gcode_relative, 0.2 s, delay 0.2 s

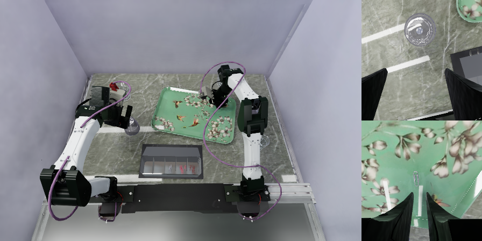R 456 -212 51, -1 34 -94, 100 8 2, 18. L 290 276 168, 54 -16 -83, -29 -96 -1, 86. Camera -178 6 948, 52 -1 -86, -1 -100 1

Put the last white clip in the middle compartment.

T1 G91 G1 X-0.8 Y0.0 Z0.4 A-0.1 B0.1 C0.0 S17.3
